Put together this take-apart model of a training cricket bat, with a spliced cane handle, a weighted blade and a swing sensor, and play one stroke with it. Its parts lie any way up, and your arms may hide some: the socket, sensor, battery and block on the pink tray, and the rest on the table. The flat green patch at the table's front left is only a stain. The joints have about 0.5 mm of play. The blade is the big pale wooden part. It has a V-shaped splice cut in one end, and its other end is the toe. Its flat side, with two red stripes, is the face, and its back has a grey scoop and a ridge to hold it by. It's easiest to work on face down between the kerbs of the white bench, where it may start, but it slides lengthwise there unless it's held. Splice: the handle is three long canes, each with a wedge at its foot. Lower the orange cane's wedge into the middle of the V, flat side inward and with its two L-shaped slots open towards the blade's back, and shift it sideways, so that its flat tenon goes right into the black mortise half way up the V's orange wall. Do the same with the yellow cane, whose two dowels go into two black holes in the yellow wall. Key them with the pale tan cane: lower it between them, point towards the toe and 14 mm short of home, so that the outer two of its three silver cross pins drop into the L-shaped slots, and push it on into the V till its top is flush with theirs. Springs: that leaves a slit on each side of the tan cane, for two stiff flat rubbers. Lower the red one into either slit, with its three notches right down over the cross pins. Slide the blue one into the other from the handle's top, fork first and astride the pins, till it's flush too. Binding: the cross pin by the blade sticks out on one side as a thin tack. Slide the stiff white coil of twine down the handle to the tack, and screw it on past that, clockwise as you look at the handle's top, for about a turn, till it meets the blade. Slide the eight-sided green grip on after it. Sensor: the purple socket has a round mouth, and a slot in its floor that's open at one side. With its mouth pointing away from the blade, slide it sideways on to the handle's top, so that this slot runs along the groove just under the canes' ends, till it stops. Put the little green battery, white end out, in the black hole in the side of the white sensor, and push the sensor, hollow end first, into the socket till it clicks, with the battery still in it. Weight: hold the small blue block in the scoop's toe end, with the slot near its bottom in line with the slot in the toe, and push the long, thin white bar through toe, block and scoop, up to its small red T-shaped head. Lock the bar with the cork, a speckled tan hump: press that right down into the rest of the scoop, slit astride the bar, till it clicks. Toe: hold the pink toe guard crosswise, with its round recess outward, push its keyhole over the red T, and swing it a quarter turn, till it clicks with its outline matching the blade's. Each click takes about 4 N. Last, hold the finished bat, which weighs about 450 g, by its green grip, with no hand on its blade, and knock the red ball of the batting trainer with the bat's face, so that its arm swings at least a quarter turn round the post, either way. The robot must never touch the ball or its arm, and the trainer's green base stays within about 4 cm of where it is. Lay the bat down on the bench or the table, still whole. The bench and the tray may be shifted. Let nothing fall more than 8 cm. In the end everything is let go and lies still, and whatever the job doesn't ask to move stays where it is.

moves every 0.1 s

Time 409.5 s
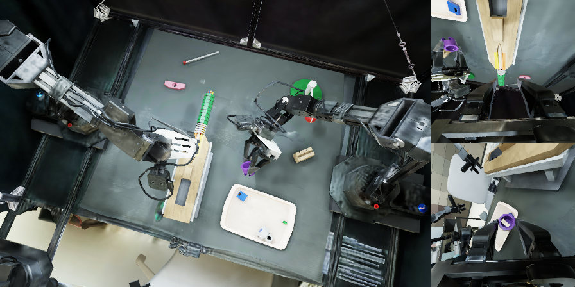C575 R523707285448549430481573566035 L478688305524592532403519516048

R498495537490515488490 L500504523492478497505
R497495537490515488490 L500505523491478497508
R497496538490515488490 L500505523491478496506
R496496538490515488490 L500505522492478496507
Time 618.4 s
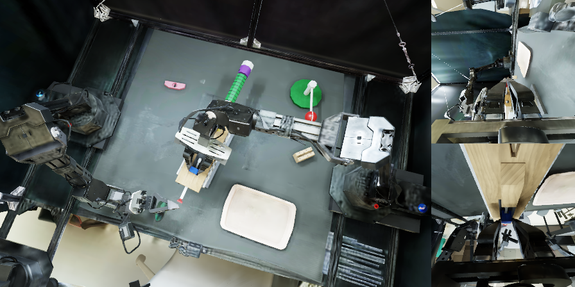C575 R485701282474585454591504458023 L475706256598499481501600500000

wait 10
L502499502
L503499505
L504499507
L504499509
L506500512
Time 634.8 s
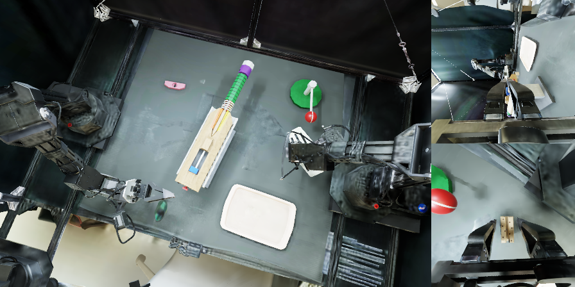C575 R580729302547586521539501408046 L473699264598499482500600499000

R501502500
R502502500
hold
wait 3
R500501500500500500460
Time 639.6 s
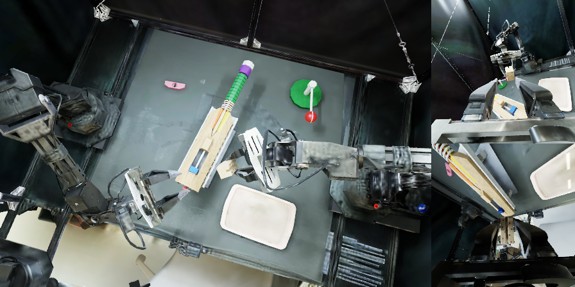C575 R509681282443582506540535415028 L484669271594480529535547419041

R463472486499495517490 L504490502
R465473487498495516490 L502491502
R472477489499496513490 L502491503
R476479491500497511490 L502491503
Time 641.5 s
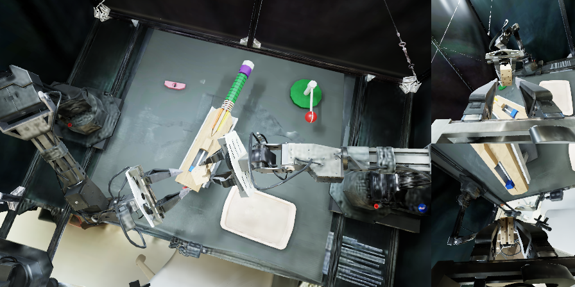C575 R493673278424566500536541416028 L485666271593480529536545418041

R494486495500498504490
R494486496501499504490
R494486497501499504490
R494486496501499504490
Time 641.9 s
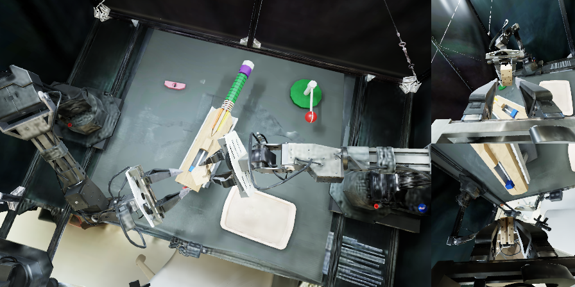C575 R493673278425566500536541417028 L485666271593480529536545418041

R494485495500499505490
R494486495500499504490
R494485495500499504490
R494486495501498504490
R494486495501498504490
R494486495500499504490
R494486495500499504490
R494486495501498504490
R494486495501498504490
R494486495500499504490
R494486495500499504490
R494486495501498504490
R494486495501498504490
R494486495500499504490
R494486495501499504490 L504503502499501498500
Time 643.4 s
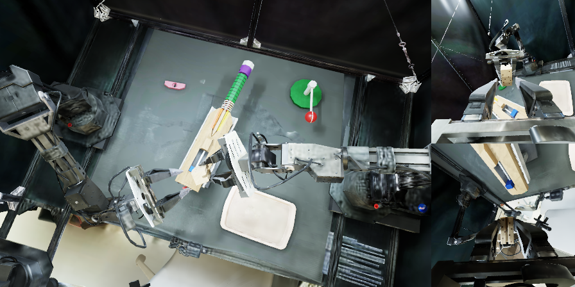C575 R493673278424566500536541416028 L485666271593479529536544418041

R494486495501498504490 L507506505498501495500
R494486495501498504490 L510508506499501495500
R494486495500498504490 L511510505501501496500
R494486495500499504490 L508509503
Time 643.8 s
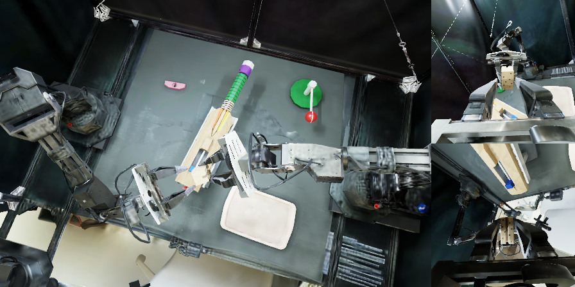C575 R493673278424565500536541416028 L488666273592475529538539416041

R494486496501499504490 L506507502
R494486496501499504490 L506506501
R494486495501498504490 L506507500
R494486495500498504490 L505507501
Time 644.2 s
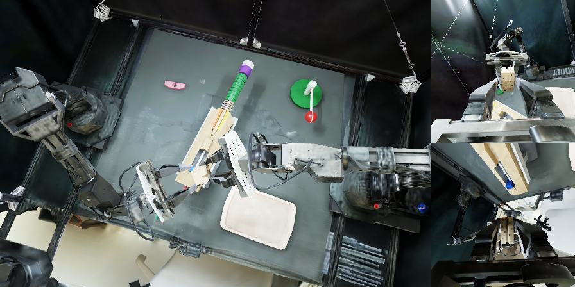C575 R493673278424566500536541416028 L490666274592474529538539416041

R494486495500498504490 L504507500
R494486496501499504490 L504506499
R494486497501499504490 L504506499
R494486496501499504490 L503506499
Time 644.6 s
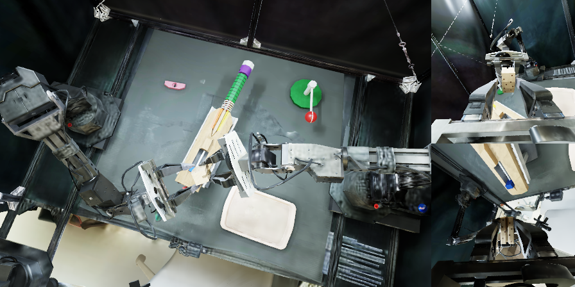C575 R493673278424566500536542417028 L492666275592474529538540416041

R494486496500499504490 L501506498
R494486495500499504490 L501506498
R494486495500499504490 L500506497
R494486495500499504490 L500506497
R494486495501499504490 L500506497
R494486495501498504490 L500506497
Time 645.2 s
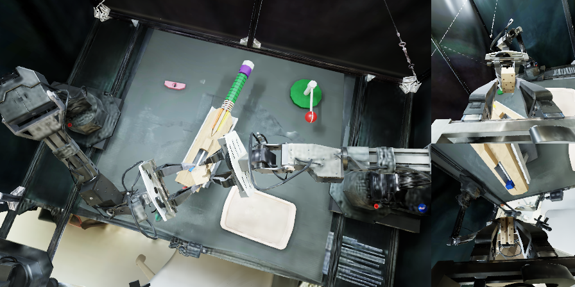C575 R493673278425566500536541416028 L492666275592474529538540416041

R494486495501498504490 L500506497
R494486495500498504490 L501505498
R494486496500499504490 L500503499
R494486496501499504490
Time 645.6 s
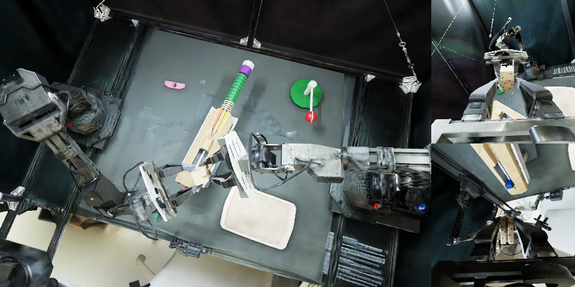C575 R493673277424566500536541416028 L492667274592474529537541417041

R494486497501499504490
R494486496500499504490
R494486496500499504490
R494486496500499504490
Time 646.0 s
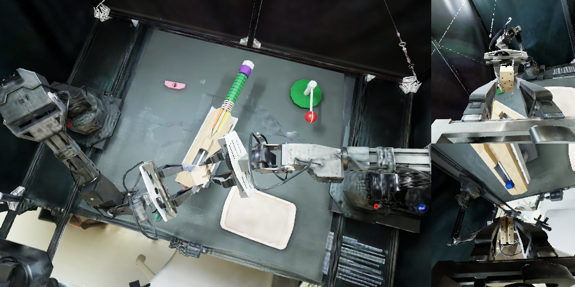C575 R493673278424566500536541416028 L492667274592474529537540416041

R494486496500499504490
R494486496500499504490
R494486496501498504490
R494486496501498504490
R494486496501499504490
R494486497500499504490
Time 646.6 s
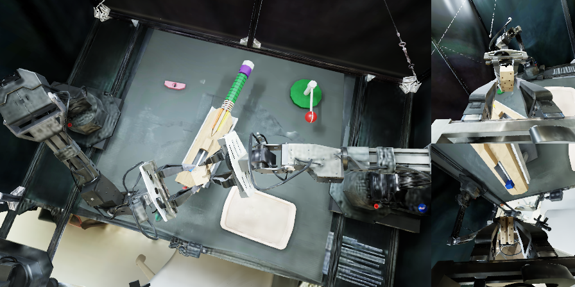C575 R493673278424566500536541416028 L492667274592474529537540416041

R494486496500499504490
R494486495501499504490
R494486497501499504490
R494486496501498504490
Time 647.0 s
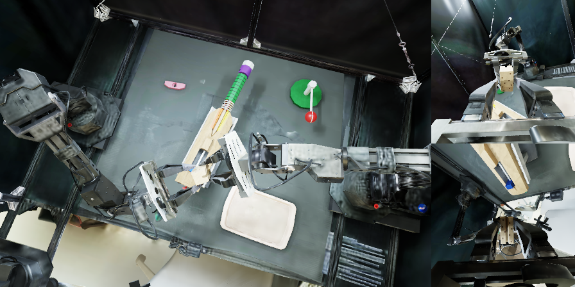C575 R493673278425566500536541416028 L492667274592474529537540416041

R494486495500498504490
R494486496500498504490
R494486497501499504490
R494486497501499504490
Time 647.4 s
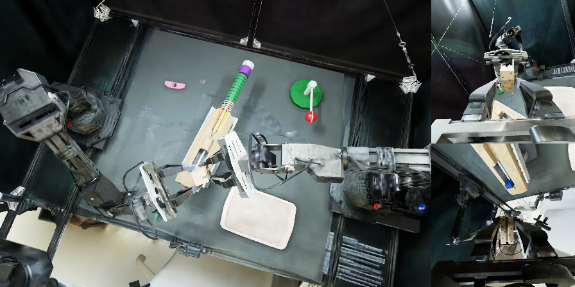C575 R493673277424565500536541417028 L492667274592474529537541416041

R494486497501499504490
R494486497500499504490
R494486496500499504490
R494486497500499504490 L500500499
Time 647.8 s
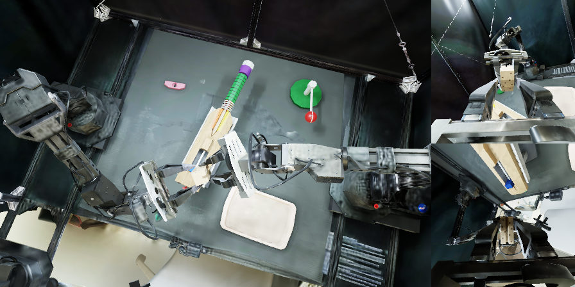C575 R493673277424565500536541416028 L492667274592474529537541416041

R494486497501499504490
R494486497501499504490 L500500499500500500460
R494486497501499504490 L500500499500500500460
R494486495500499504490 L500500499500500500472
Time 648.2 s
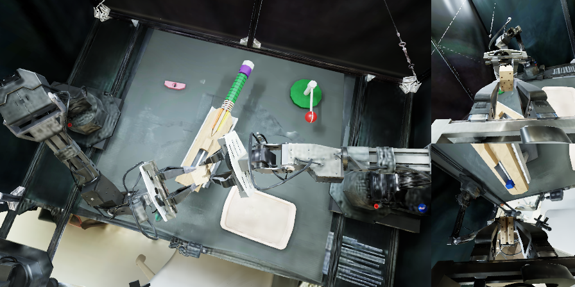C575 R492673278424565500536542416028 L492667274592474529537540416029

R494486495500499504490 L500500499500500500472
R494486495500499504490 L500500499500500500472
R494486495500499504490
R494486495501498504490
R494486495501498504490
R494486495500499504490
R494486495500499504490
R494486495500499504490
R494486495501498504490
R494485495500499504490
R494485495500499504490
R494485495500499504490
R494485495500499504490
R494485495500499505490
R494485495500499504490
R494486495501498504490
R494485495500499504490
R494485495500499504490
R494485496500499504490
R494485496501499505490
R494485496500499505490
R494486496500498504490
R494486496500499504490
R494485496501499505490
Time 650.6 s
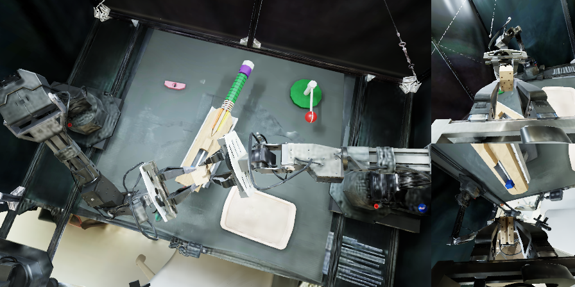C575 R492673277424566500536541416028 L492667274592474529537540416029

R494485496501499505490
R494486496501499504490
R494486496500499504490
R494485497500499504490
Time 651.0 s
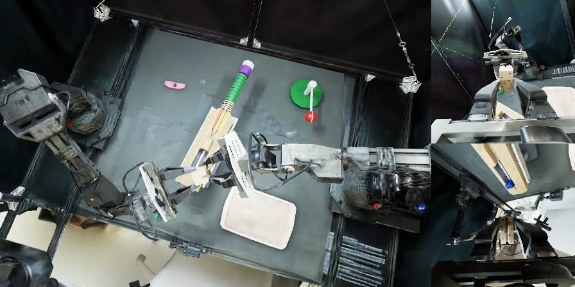C575 R492673277424566500536542417028 L492667274592474528537540416029

R494485497500499504490
R494485497501499505490
R494486496501499504490
R494485497500499504490
R494486496501498504490
R494486496500499504490
R494486497501499504514
R494486497500499504500
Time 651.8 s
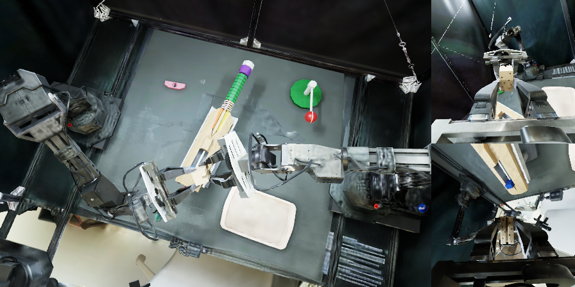C575 R492673277425566500536541416034 L492667274592474528537540416029

R494486496500499504500
R494486497500499504491
R495486497501499504490
R495486497501499504494
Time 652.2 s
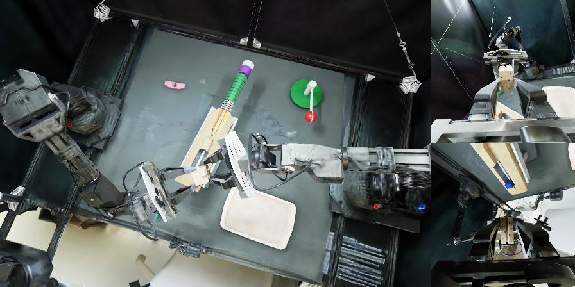C575 R492673277425566500536541416032 L492667274592474528537540416029

R494485497501499505500
R494485496501499505500
R495486496500499504500
R495486496500498504514
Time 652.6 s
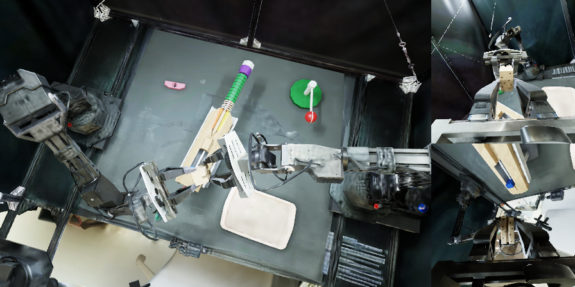C575 R492673277424565500536542416034 L492667274592474528537540416029

R495486496500498504514
R495486497501499504509
R495486497501499504500
R495486497501499504500
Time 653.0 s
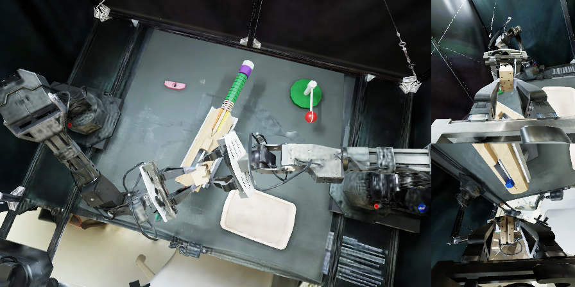C575 R492673277424565500536542417045 L492667274592474528537540416029

R495486497500499504500
R495486497500499504500
R495486497500499504500
R495486497501499504500
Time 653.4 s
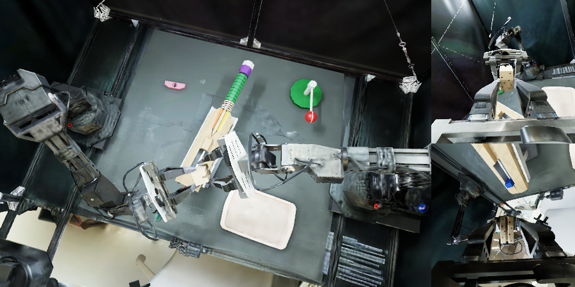C575 R492673277424565499536541416045 L492667274592474528537540416029

R504478497501499504500
R513471498501499504500
R520465497500499504500
R523464498500499504500
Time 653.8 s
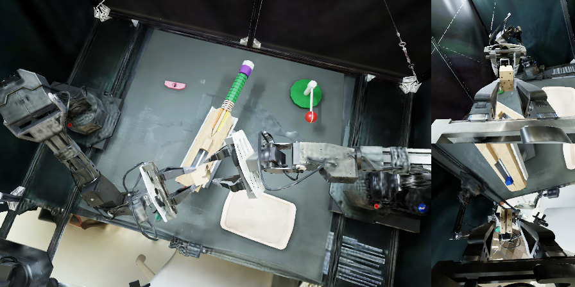C575 R497667276424565499537542417045 L492667274592474528537540416029

R515474498500500503500
R506483500
R501489500
R499489500501499503500
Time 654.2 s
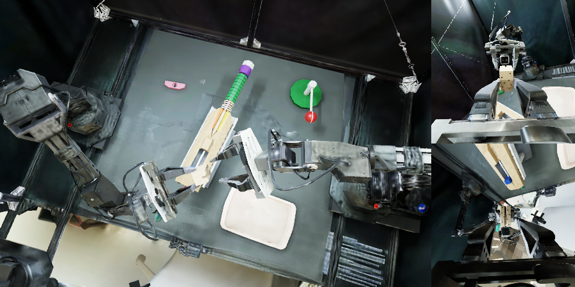C575 R500664276424565499537542417045 L492667274592474528537540416029

R499489499500499503500
R499489499500500503500
R499489500501500504500
R499489500501500504500
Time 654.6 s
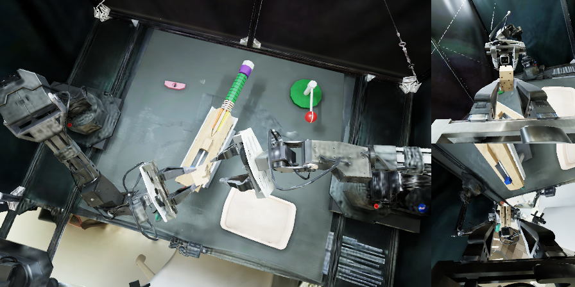C575 R500664276424565499537542417045 L492667274592474528537540416029

R498489499501499503500
R498489498500499503500
R498488499500500503500
R498488499501499504500
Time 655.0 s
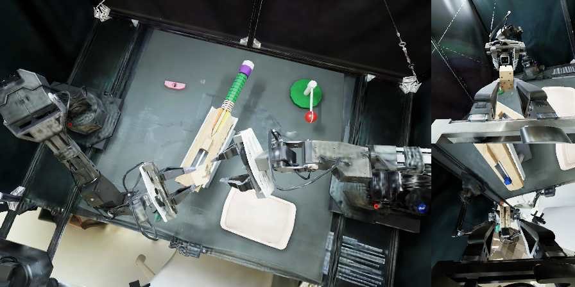C575 R501664276424565499537542417045 L492667274592474528537540416029

R498488499501499504500
R498488499500500504500
R498488499501499503500
R498488499501499503500
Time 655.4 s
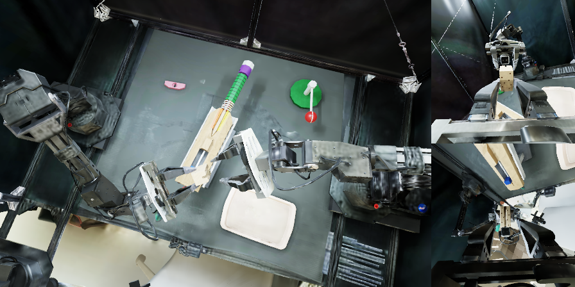C575 R501664276424565499537542417045 L492667274592474528537540416029

R498488499501499503500
R497488499501500504500
R497487499501500504500
R497488499500499504500
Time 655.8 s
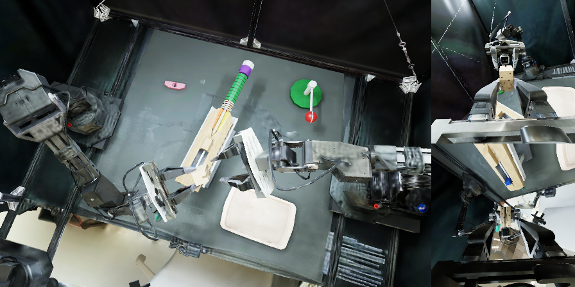C575 R501664277424565499536542417045 L492667274592474528537540416029

R498488498500499504500
R498488499500499503500
R498488499501499503500
R498488500501500504500
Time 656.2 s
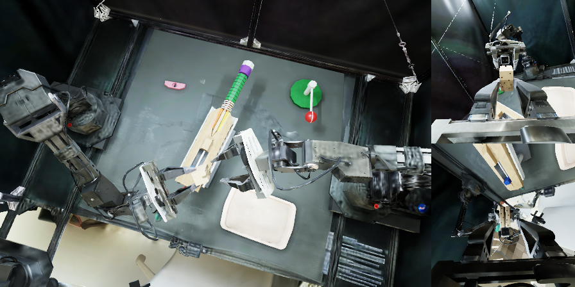C575 R501664276424565499537541417045 L492667274592474528537540416029

R497487500501500504500
R497487499501499504500
R498488499500499503500
R498488499500499503500
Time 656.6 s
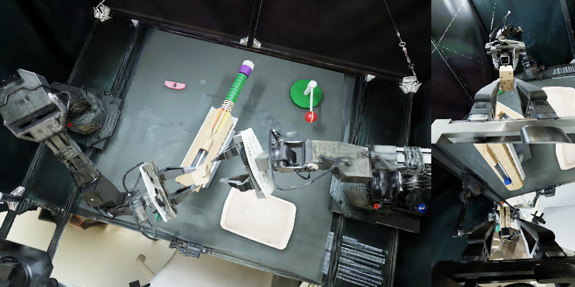C575 R501664276424565499537541417045 L492667274592474528537540416029

R498488499501499504500
R497487500501500504500
R497487500501500504500
R498488499501499504500
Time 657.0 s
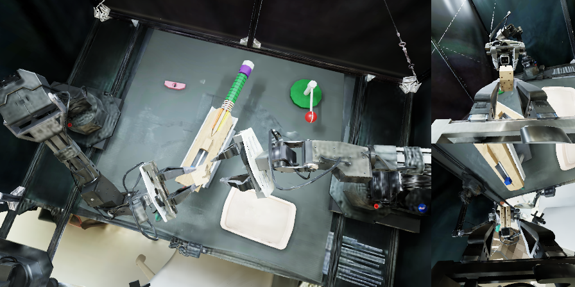C575 R501664277424565499537542417045 L492667274592474528537540416029

R497488498501499504500
R497487498501499504500
R498488498501499503500
R498488498500499503500
R510494492502498502500 L500502502496496503490
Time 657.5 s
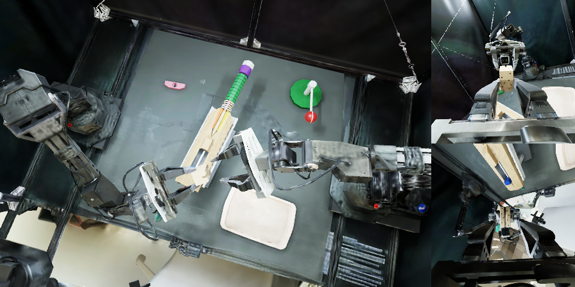C575 R501665277424565499537542417045 L492667274592475529538540416029

R522500486504497500500 L500504504493492505490
R527502483506496499500 L500504504491491506490
R526510478507494498500 L500505502491492507490
R524516479507493497500 L500505502490492507490
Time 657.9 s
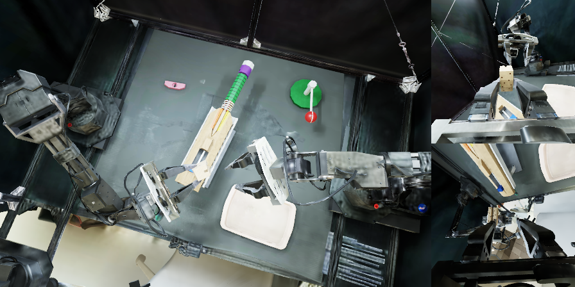C575 R511670272427569501542545421045 L492669277590485541544535417029

R521518480507493497500 L499505501490492507490
R515522481507493497494 L499505500489492507490
R510526482508493497494 L499504500489492507490
R506527482508493497500 L499504500489493507490
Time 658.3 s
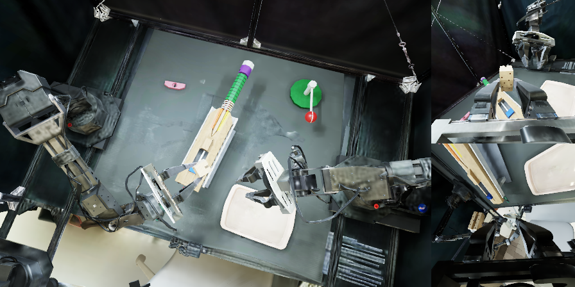C575 R517680267432573503549548428040 L492671279585498552550529418029

R500530484507493496500 L499504500489493507490
R495534486507493496500 L500504501488493507490
R492532488507494496500 L501503502489493507490
R490526489506494497500 L501504503487492508490
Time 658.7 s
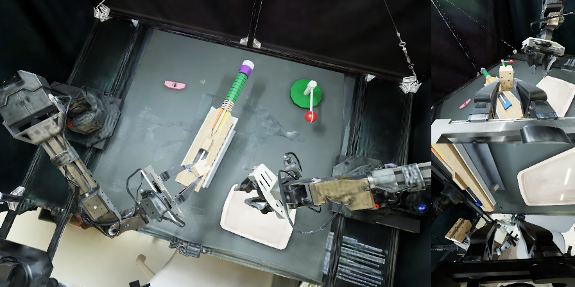C575 R516694264438578506557550435040 L491673279579515559556522420029

R489522490504494498500 L502504505484490510490
R488516493503496499500 L502504506483489511490
R488512494502497500500 L502503506482490510490
R487510493502496500500 L501503506482490510490
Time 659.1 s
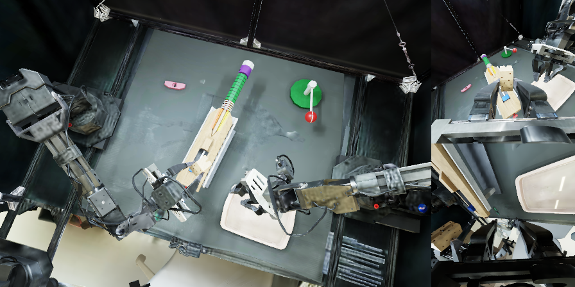C575 R514701264441580507560550438040 L491676281569534564563517424029

R486508492502496501500 L501502506481491510490
R488501493501497502500 L501500506481491510490
R490495493500497503500 L502499505480491510490
R491491493500498503500 L502498505480491510490
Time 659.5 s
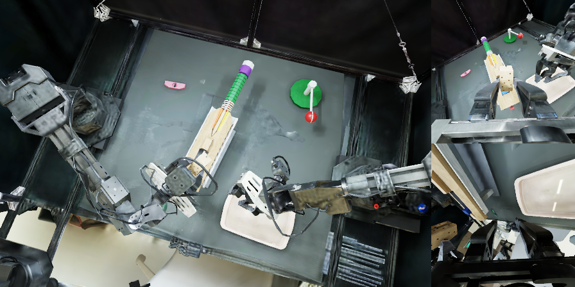C575 R513704263442581507562550440040 L491679283552559561570511430029

R491491494500498503500 L502498505480492510490
R492491493500498503500 L502497505480492509490
R492491493500498503500 L501497505480492509490
R492490493500498503500 L501498504480493509490
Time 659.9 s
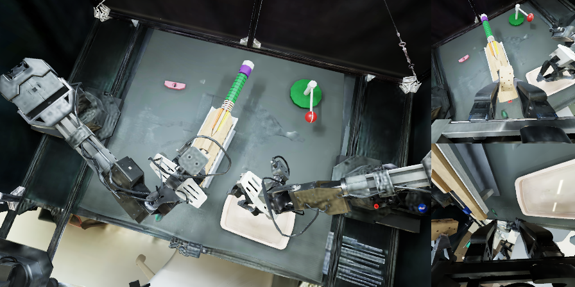C575 R513704263442581507562550440040 L490682285538576553576507435029

R493491493499498503500 L502497504480493509490
R493491493499498503500 L502497504479493509490
R493491494500498503500 L502497504479493509490
R493491494500498503500 L502496504479493508490
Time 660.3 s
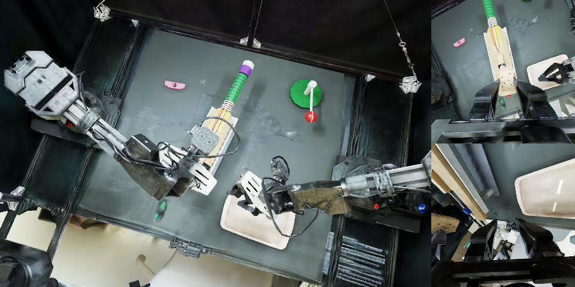C575 R513704263442581507562550440040 L490684287521590538581505442029

R493491494500498503500 L502497503479493508490
R493491494500498503500 L503496503479493508490
R493491494500498503500 L503496503479493508490
R493491493499498503500 L503496503481493507490
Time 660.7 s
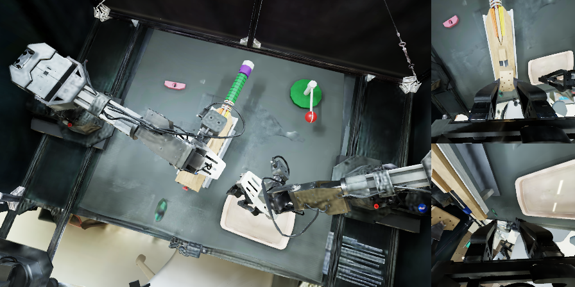C575 R513704263442581507562550440040 L490686289506598517586504449029

R493491493499498503500 L503496502482494506490
R493491494499498503500 L503497500485495504490
R493491494500498503500 L503498500488496502490
R493491494500498503500 L502500499492498501490
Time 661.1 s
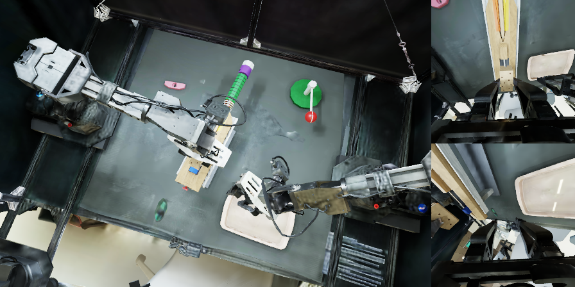C575 R513704263442581507562550440040 L490687290498600502589503454029

R493491494500498503500 L501502499495499500490
R493491494500498503500 L501502498497500499490
R493491494500498503500 L502503499
R493491494499498503500 L502503499
